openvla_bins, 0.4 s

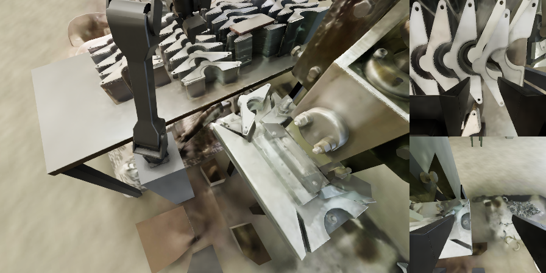R 343 212 189, 69 2 73, 39 83 -39, 86. L -50 -336 579, 12 44 89, 42 79 -45, 41. Camera 527, 1 -44 -90

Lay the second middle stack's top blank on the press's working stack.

128 128 128 128 128 128 255 139 143 162 121 117 150 123
